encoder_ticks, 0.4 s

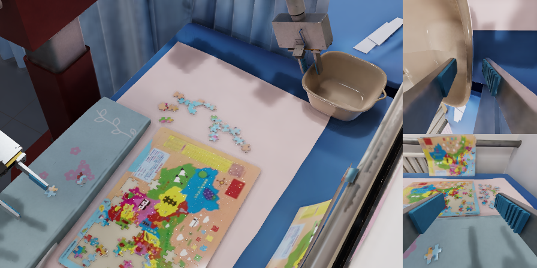R joints 47 -93 82 122 -33 -12 -153, 286 -397 151, 93 0 -36, 0 -100 0, 74. L joints 23 96 -79 -36 -3 81 80, 611 360 78, 38 2 -92, -92 3 -38, 38. Camera 888 -686 1051, -33 54 -77, 85 52 0
2584,992,2977,3441,1671,1909,307,74,2309,3140,1150,1641,2019,2970,2954,38

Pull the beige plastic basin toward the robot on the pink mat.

2584,992,2977,3441,1671,1909,307,74,2304,3143,1151,1680,2020,2936,2952,26
